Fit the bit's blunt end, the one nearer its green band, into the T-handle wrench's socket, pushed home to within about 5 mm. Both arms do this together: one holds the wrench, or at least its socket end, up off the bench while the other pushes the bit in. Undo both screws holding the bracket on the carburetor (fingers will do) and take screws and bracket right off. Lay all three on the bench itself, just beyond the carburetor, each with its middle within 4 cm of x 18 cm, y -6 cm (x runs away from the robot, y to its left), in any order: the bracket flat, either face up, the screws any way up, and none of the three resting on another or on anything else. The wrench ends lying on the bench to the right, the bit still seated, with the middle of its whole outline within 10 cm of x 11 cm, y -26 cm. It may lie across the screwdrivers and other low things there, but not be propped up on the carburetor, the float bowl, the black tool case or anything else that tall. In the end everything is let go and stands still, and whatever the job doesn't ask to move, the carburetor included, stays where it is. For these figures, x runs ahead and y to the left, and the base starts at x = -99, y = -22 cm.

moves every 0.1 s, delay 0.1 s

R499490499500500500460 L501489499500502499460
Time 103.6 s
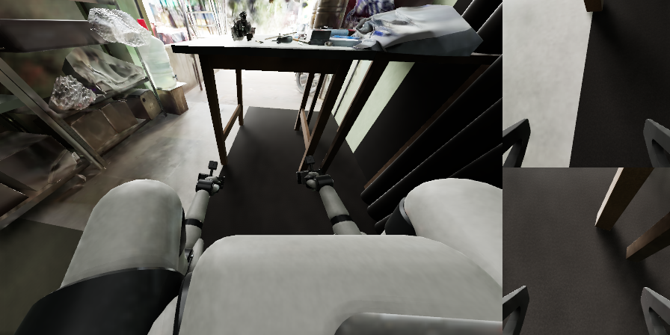C546 R584655387511564576598480504089e576604268 L447661381488568572598521497089e457605265

R498483498499499500460 L503478497499504499460
R498480498500499501461 L503469497499506499460
R500486497499499501481 L502468495498506499473
R500490496 L501470494498506499489
R499474495 L502462493498507498500
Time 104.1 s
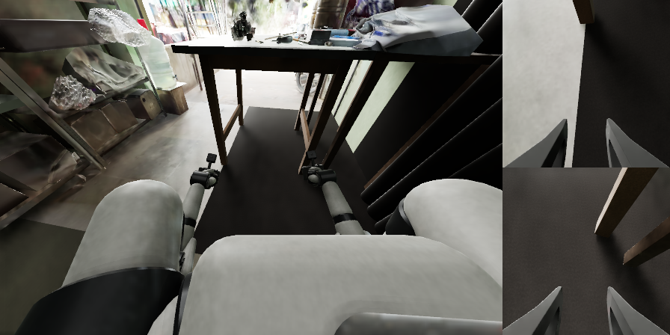C546 R583645387510564576598480504035e578604267 L449645380495569572598518489028e450602263

R498457494499499501500 L504454492497508498500
R498446496500498502500 L504447494498509498500
R498446496499498502500 L504445496498510498500
R496445497499497502500 L503445496498509499500
R495443498500497502500 L504444496498509499500
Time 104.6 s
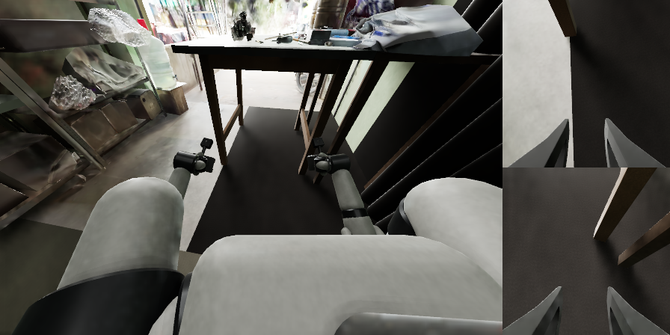C546 R582623384507566575598483505035e581602268 L451622377508572569596513476028e441597264

R496443498 L505444495499509498500
R495444497500498501500 L504444495499509498500
R494443498500497502500 L505445495498509498500
R495442498500497502500 L505444496498509499500
R494442498500498502500 L506443496498510500500
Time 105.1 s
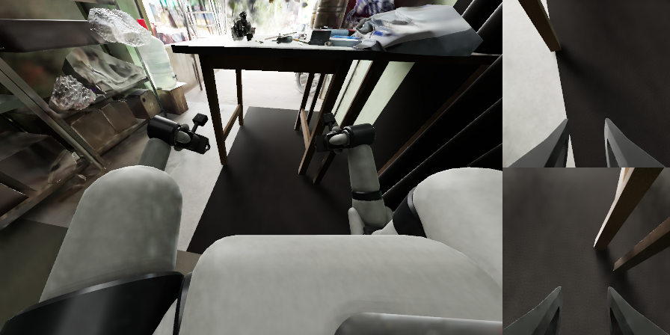C546 R579595382502566575599487509035e584595277 L454594374522574564592507461028e431584271

R500442499503498500500 L507443495498511500500e475445510
R503464498499500500500e511468505 L502466497499507500500e483455498
R503462498500498500500 L497464498499506503500
R500474498497501500500 L499477497498504502500
R502463498500499500500 L505461497499507501500
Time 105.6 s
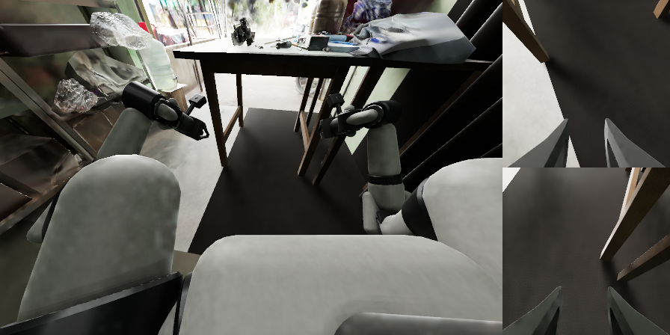C546 R577573382497564577599489512035e589582284 L457573375531575558585506447028e422564276

R501472498499500500500 L504473497499505501500
R501485498497503499500 L501484499499503501500e491461492
R501471498500500499500 L504475496498507502500e487445494
R497476496497500501500 L500479496497505502500
R499462498500498501500 L504460497499508503500
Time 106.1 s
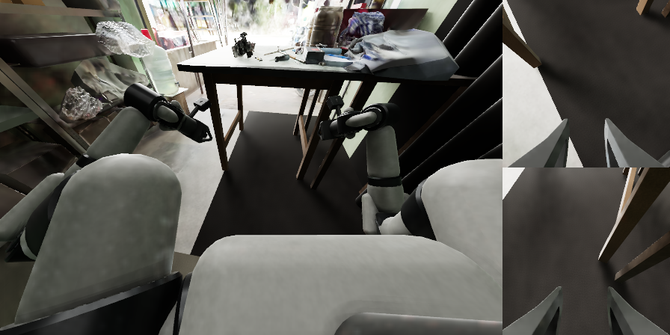C546 R575581381498564576599490512035e587590283 L458581373536577553578506438028e415563275

R499472498499499500500 L504471498499506502500
R502484498497502499500 L499482500500503502500e495461494
R501471498499500500500 L504474497498507503500e493447497
R498476497498501500500 L502479495497506503500
R499463498501499500500 L505456497500510503500
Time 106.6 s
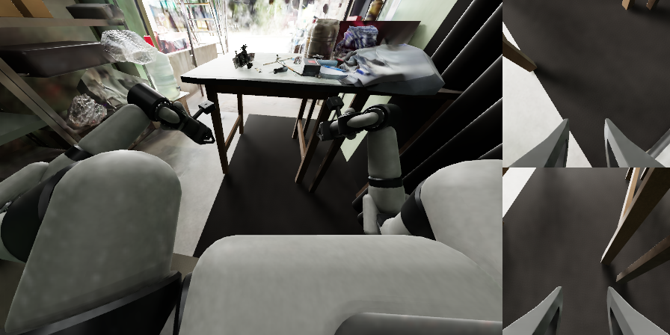C546 R574579378495565576599491514035e588587280 L461581369540580546570505429028e413553272

R500471498498501500500 L504470498499507502500
R499463498500498501500 L507463497499510505500
R501472498499500500500 L504476497499507504500
R502485497496503499500 L500481500501503502500
R501472498499500500500 L503473499499508504500
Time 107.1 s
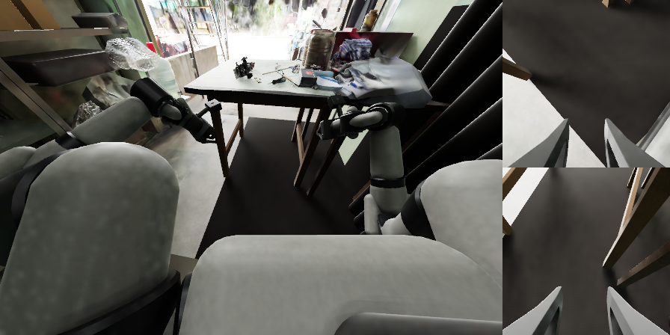C546 R572578376493564576599492515035e587587278 L464580365543582539560507421028e411546270

R498476496497501500500 L503479497498507504500
R499462498501498500500 L507462498500510504500
R501471498499500500500 L502474500501507504500
R500484498497502500500 L501484499500503502500
R500472498499500500500 L504479496498507504500
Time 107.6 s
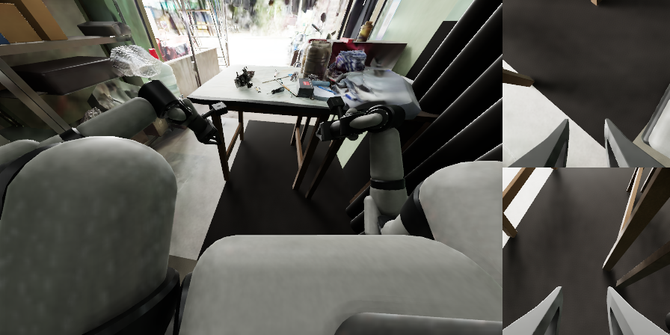C545 R570580380493564576599493515035e584589282 L466584369543584533549509413028e409544277

R498476497497501500500 L505483496498507503500
R499464497500498500500 L510465498500511504500
R500471497497501500500 L506475500500508504500
R501462498501498500500 L512468497499511504500
R501472498499500500500 L507480497498507503500
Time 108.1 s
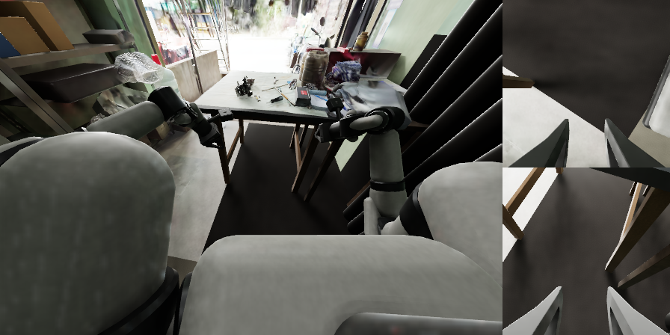C546 R571581376490564576598495517035e586590279 L471588365541588525536509407028e412543276

R500484497496503500500 L505485499500504501500
R498472498499499501500 L507477498499508503500
R498476497497501500500 L506484497498507503500
R499463498500498500500 L512469497499511504500
R501471498499500500500 L507477498500508504500
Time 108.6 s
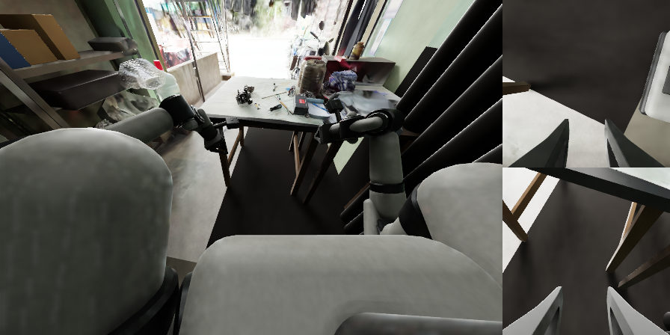C546 R572578374487565575598497520035e590587277 L477589362538591517523509403028e418540276

R501482498497503499500 L505486499500504501500
R501471498500500500500 L508480497498508503500
R497475496497501500500 L506485496498507503500
R497463497500498501500 L512468496499511504500
R499472498499499500500 L507476498500508504500
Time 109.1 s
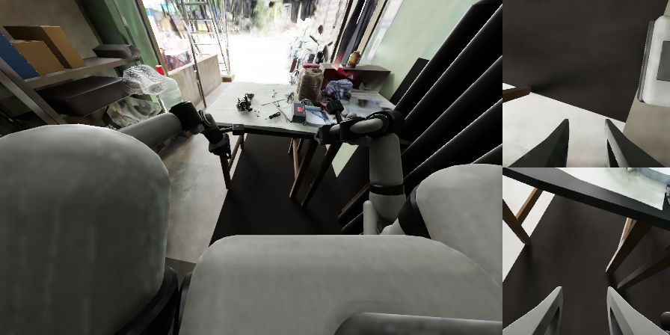C546 R571579372487565575598497519035e588588275 L479594359536593511512507401028e418542277

R501484498497502499500 L506485499500504502500
R502472498499500500500 L507480497498508504500
R498476497497501501500 L506485496498508503500
R500464498500499500500 L512469496499512504500
R500471498498502499500 L507477497499508503500
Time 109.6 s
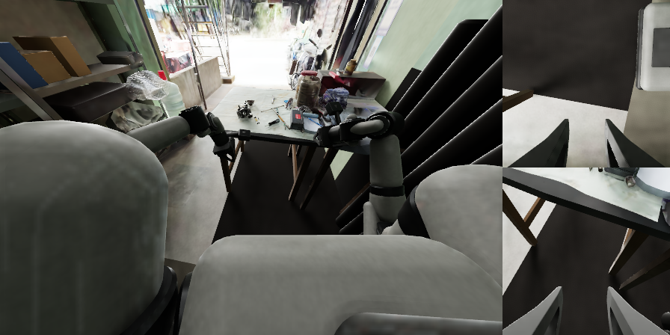C546 R564581371486565575598499519035e581590274 L477599358532595505497506400028e414543281

R500470498499500500500 L512470496498511504500
R501479498497502500500 L506480497499508504500
R498474497497501500500 L512470495499511505500
R500471497499500500500 L513465494498514506500
R500477497497501500500 L510473496499510504500
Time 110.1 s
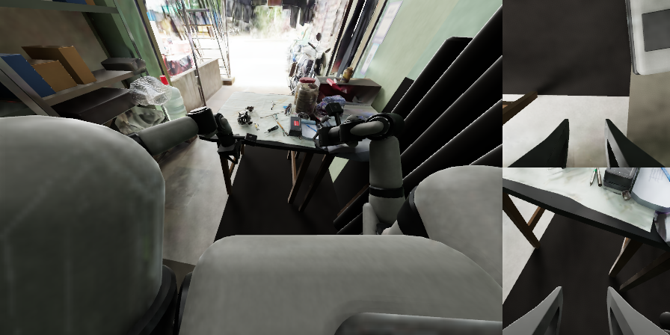C546 R569578373484565574598500522035e589587276 L488597357525597498482503402028e424540283

R499478497497501500500 L508473499499509504500e508461508
R500486498497501500500 L504486496498506503500e506472506
R502492499 L504487500500503501500
L502492501
R501503499 L500501498
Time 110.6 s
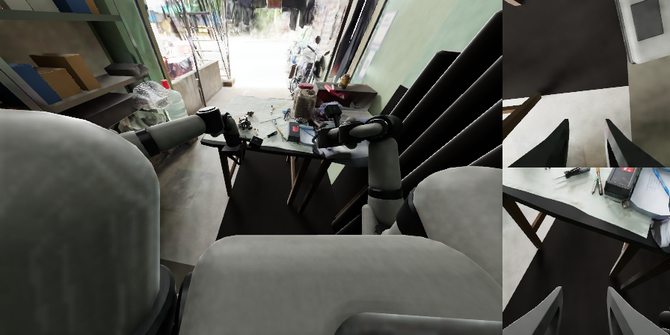C546 R571583375483565574598500522035e591591278 L493602359521598495472501404028e429542289

R501504499 L500502497
R501503500 L499503497
R501502500 L499502498
hold
hold
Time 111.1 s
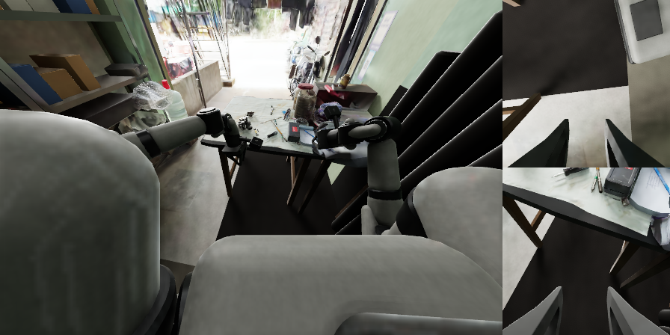C546 R571584375484566573598500521035e591592278 L493603359520598495471501404028e429542290

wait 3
B505502497
B509505494
B513507492
B516509491
B516509490
B516510490
